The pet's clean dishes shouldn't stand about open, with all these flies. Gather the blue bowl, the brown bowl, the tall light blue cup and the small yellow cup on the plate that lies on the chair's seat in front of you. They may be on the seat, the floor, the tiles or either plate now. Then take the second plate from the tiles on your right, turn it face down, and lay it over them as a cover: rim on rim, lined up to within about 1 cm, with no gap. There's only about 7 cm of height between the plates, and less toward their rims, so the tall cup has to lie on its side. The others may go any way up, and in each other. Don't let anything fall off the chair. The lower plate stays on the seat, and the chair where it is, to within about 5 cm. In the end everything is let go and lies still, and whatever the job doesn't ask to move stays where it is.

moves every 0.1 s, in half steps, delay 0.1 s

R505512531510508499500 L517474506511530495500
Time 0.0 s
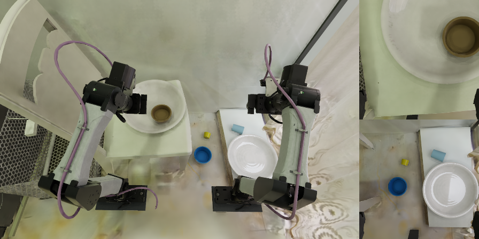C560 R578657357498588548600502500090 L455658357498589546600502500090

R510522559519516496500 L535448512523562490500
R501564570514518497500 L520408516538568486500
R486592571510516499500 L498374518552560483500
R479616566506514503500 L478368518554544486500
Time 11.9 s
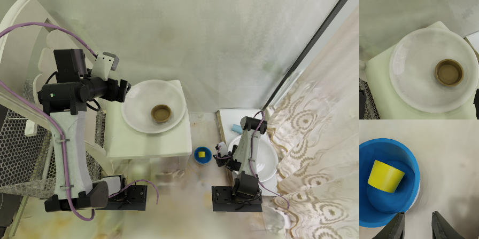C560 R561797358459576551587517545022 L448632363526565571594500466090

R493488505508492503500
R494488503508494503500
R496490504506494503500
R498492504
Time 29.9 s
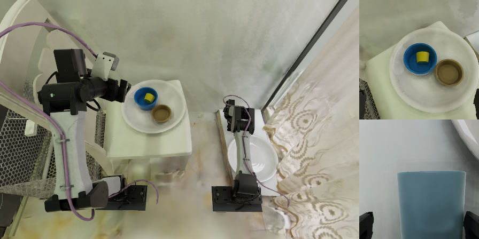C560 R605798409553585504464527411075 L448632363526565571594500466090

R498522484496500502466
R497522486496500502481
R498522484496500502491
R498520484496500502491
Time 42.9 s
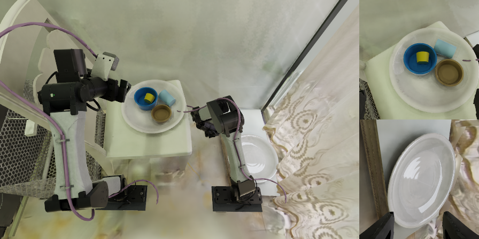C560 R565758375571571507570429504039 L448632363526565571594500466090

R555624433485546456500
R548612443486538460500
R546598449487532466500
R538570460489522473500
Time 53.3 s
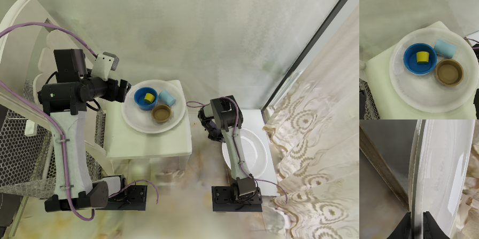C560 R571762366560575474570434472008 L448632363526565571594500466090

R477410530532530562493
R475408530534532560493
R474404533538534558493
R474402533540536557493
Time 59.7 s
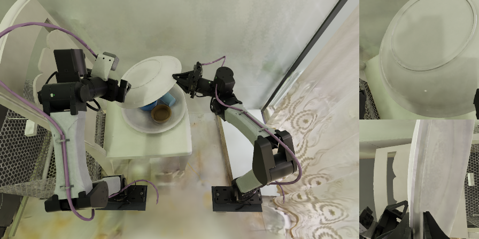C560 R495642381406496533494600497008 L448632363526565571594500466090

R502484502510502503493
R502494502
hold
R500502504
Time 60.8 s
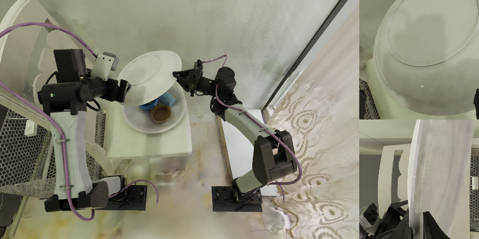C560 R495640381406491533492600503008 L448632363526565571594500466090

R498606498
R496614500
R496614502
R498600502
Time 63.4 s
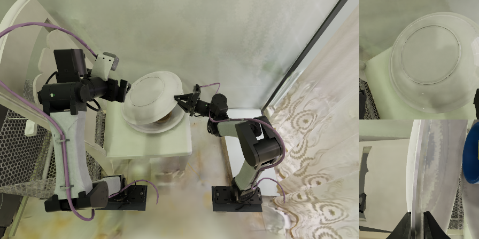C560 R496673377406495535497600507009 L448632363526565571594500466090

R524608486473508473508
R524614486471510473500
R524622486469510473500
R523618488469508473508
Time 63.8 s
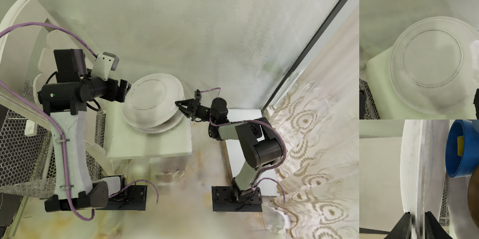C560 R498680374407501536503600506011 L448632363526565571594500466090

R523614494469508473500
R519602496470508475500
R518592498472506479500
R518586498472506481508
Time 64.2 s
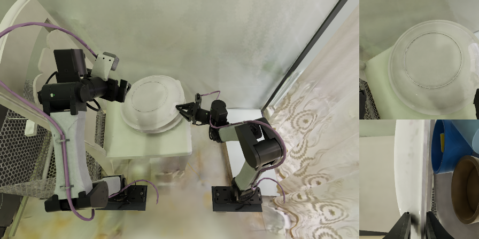C560 R498685373407506537508600505012 L448632363526565571594500466090

R516582498472508483500
R516580498472508483500
R516576500473508485500
R514568499475506485500
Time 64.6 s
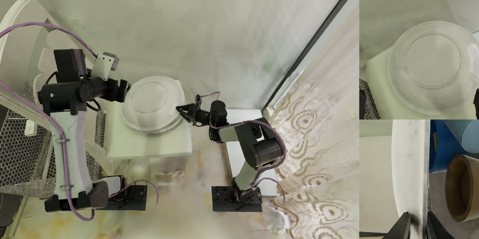C560 R499688373408509537511599503013 L448632363526565571594500466090

R512554501479506488500
R512546499481504490508
R510542499481504492500
R510536501483504492500
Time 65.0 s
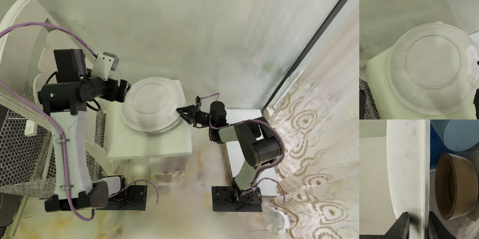C560 R499691373408513537514599499014 L448632363526565571594500466090

R506522501488504495508
R504514498490502499500
R502508498492500501500
R500500498496500502508
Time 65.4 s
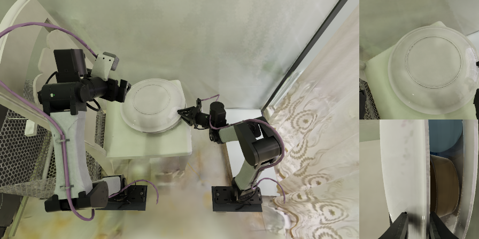C560 R500695373409518539517598494016 L448632363526565571594500466090

R498498498
R496496498
R496492498
R496492498
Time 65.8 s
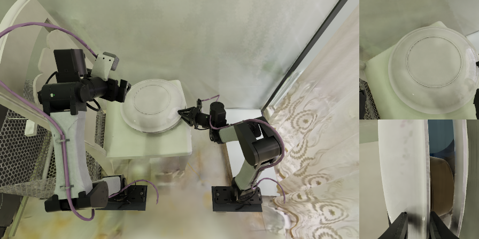C560 R501696373410519539517598493016 L448632363526565571594500466090

R496492498
R496492498
R496492498
R496492498
R496492498
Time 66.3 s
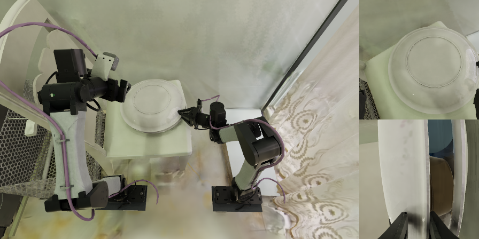C560 R501696373410519539517598492016 L448632363526565571594500466090

R496492498
R503522490487498487514
R508552481473498471505
R508540483476496465506
R506532483478496463500
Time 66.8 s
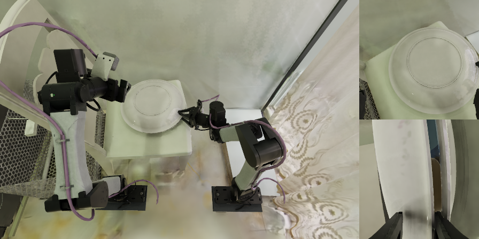C560 R502698373411526538522597486025 L448632363526565571594500466090

R506526483480496462511
R506524483480498462509
R506522483480498462512
R506522481478498461508
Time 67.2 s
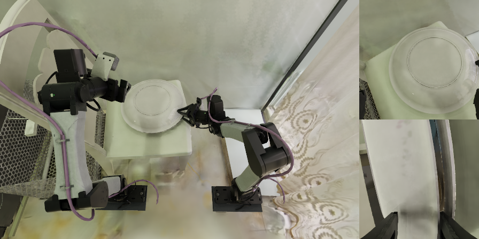C560 R501697373415539536535592481035 L448632363526565571594500466090

R506520481480498460512
R508520481480498460508
R506516479482498462512
R506512479482496462508
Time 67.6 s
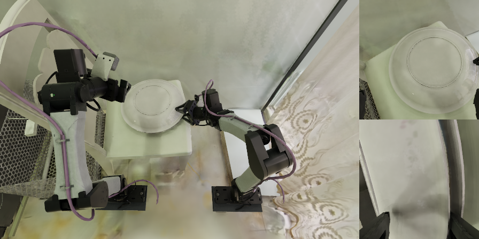C560 R500696374422553533547585476049 L448632363526565571594500466090

R499498486489494469507
R493486493494492477500
R497484494499490486500
R498480496503490492500
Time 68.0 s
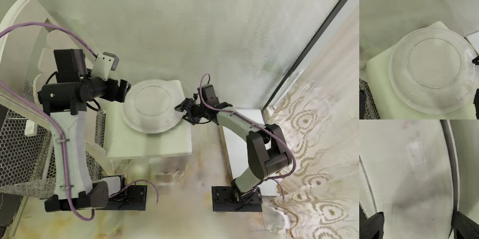C560 R501696373430565530558576470057 L448632363526565571594500466090

R503478492506490497500
R511480491504492498500
R514476483504488500500
R514470477504484500500
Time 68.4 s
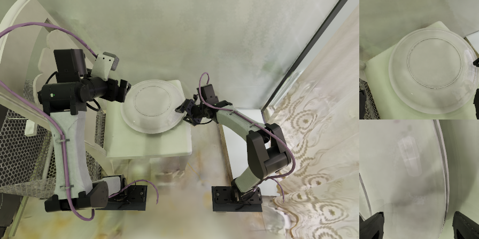C560 R502697372432569527561573469057 L448632363526565571594500466090

R530462461502482502500
R544460446498480502500
R562446442498484504505
R573440439498486504505
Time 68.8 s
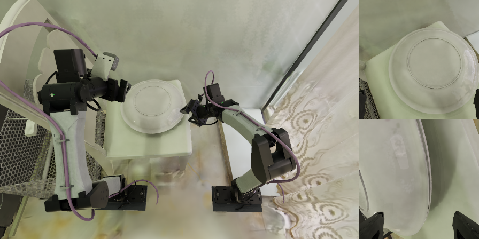C560 R509694369433570525563571469058 L448632363526565571594500466089

R571426453502490504509
R564416467507492507507
R546414487513492507508
R530414501517494508505
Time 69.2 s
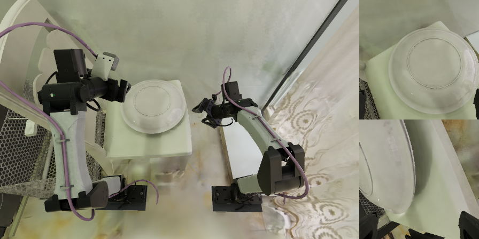C560 R523686365434570526562571467068 L448632363526565571594500466089

R510436497515492508500
R497456492511490507500
R491466489509488507500
R489468491509488507500
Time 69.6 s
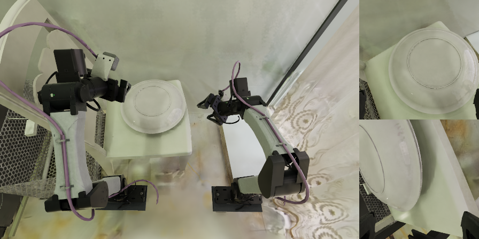C560 R526680366433569529561573468071 L448632363526565571594500466089

R491468493509490507500
R490468495510490505500
R492470497510492505500
R494476499508494505500
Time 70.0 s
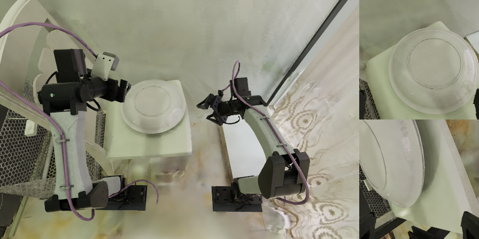C560 R526679365432567528561574471071 L448632363526565571594500466089

R496488498
hold
hold
hold
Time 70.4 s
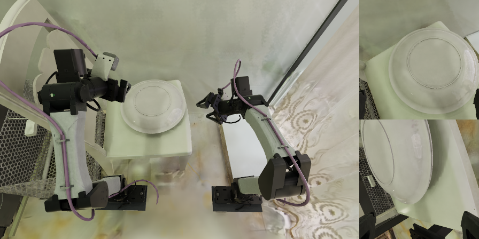C560 R525676364430565528560576474071 L448632363526565571594500466089

hold
hold
hold
hold
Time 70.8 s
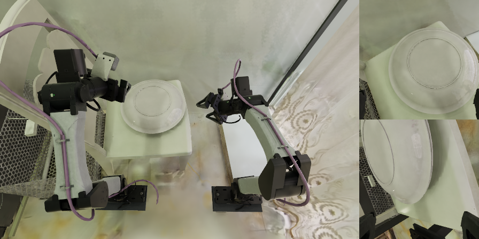C560 R525676364430565528560576475071 L448632363526565571594500466089

hold
hold
hold
hold
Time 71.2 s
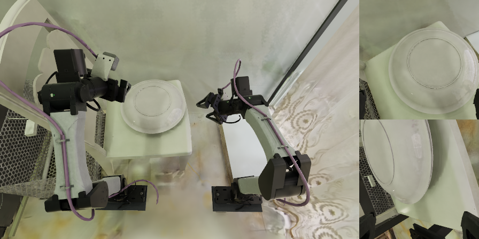C560 R525676364429565528560576475071 L448632363526565571594500466089

hold
hold
hold
hold
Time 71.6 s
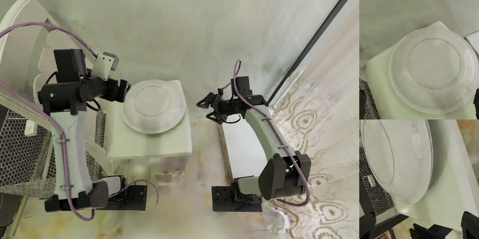C560 R525676364429565528560576475071 L448632363526565571594500466089

done
